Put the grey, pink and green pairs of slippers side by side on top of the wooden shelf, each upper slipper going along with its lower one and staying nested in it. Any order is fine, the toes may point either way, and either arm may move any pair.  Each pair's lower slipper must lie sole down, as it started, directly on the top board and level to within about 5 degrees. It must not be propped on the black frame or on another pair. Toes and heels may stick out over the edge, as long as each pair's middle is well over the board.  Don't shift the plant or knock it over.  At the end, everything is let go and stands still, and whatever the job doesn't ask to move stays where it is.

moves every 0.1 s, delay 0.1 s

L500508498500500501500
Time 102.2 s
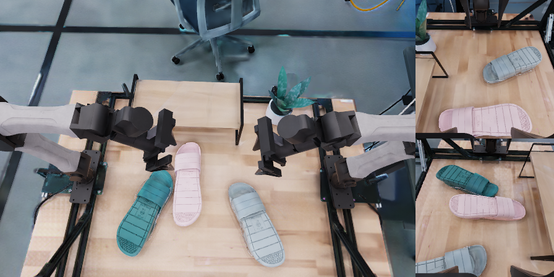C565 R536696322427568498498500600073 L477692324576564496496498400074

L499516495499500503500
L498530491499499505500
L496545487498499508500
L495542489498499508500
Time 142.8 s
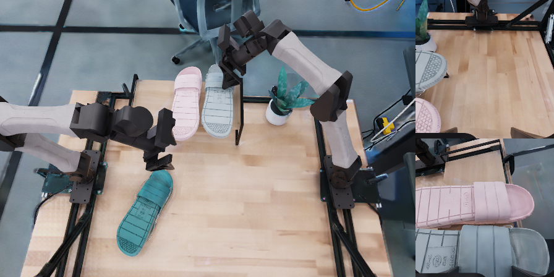C565 R515703399430571492509520597067 L477692324576564496496498400074

R504518495496498498490
R504514496497498498490
R503509497
R503504498
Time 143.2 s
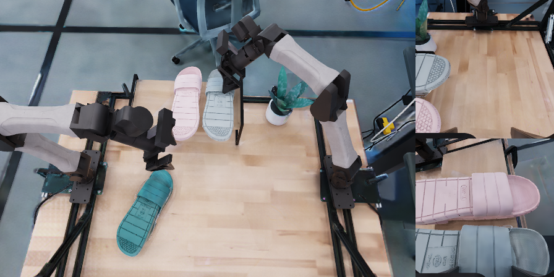C565 R516708398432573489510523597067 L477692324576564496496498400074

R503506497
R504503496
R505501496
R506501496
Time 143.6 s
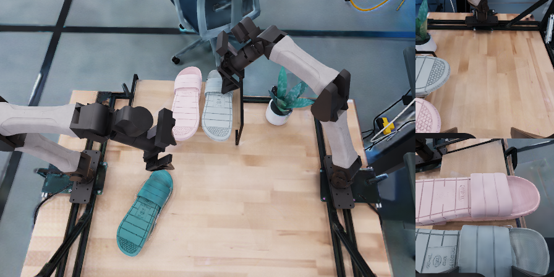C565 R515710399431572489509523597067 L477692324576564496496498400074

R506500496
R506500495
R506500495
R506500495
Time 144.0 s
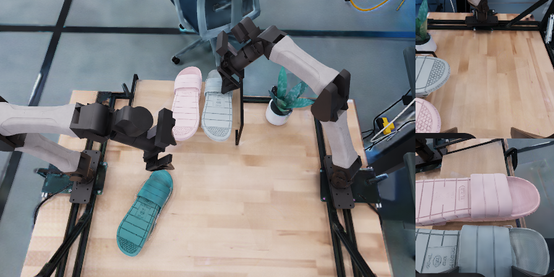C565 R515710399431571489508523597067 L477692324576564496496498400074

R506500495
R506500496
R505501497
R504501497
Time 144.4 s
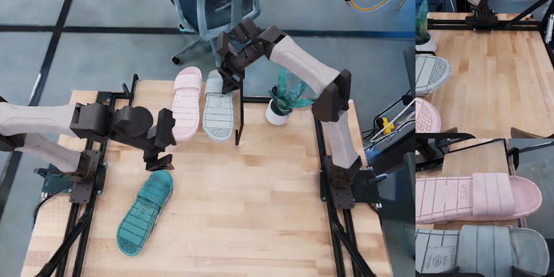C565 R515710398431572488507523597067 L477692324576564496496498400074

R504501498
R503501499
hold
hold
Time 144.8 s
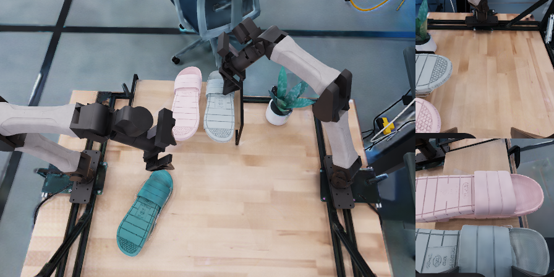C565 R516710398432572488507523597067 L477692324576564496496498400074

hold
hold
hold
R500500501500501500514
R499500501500500500508
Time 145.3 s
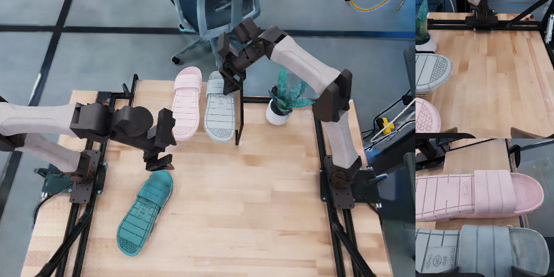C565 R516710398432572488507523597067 L477692324576564496496498400074

R500500501500500500507
hold
R498500502
R498500502
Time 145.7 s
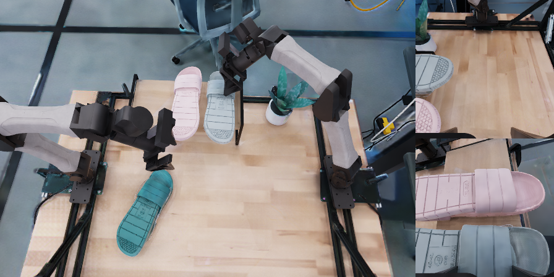C565 R517710397432572487507525597073 L477692324576564496496498400074

R498500502
R498500502
R498500502
R498500502
R498500502
R498500503
R499500503
R499500503
R499501503
R499501502
R499501502
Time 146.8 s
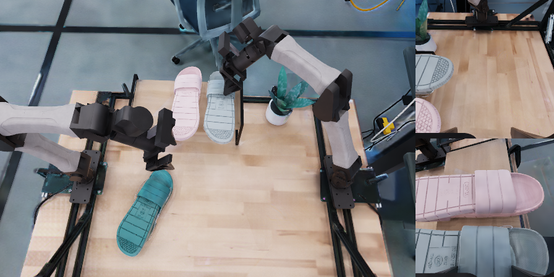C565 R517709397432572487507524597073 L477692324576564496496498400074

R500502502
R500503501
R500503501
R500503500
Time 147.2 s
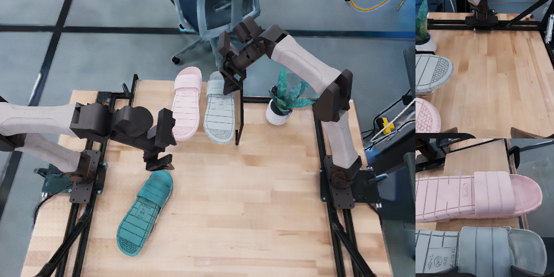C565 R516709398431572488508524597073 L477692324576564496496498400074

R501503500
R500503500
R500503500
R500503500
R501503500
R500503500
R500503500
R500502500
R501502500
R500503500
R500500501 L494508498501502501500
R500496501 L489516496502504501500
R501492502 L480527493502506503500
R501487503 L474535492503508503500
R502487502 L477531492502508502500
R506484501500500501500 L479531491502509501500
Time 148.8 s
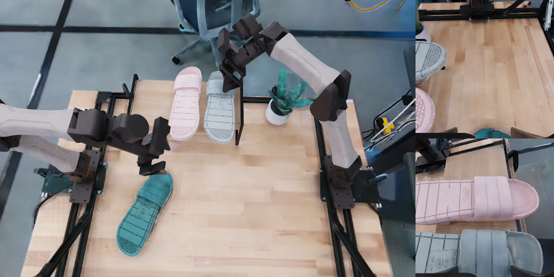C565 R515705400430571490507521598073 L469702322572569494491500400074

R512484500500501501500 L480530490502510500500
R515480501502501502500 L478534489502511501500
R514479500502500503500 L483526492502509500500
R514479485502500503500 L483526492502509500500
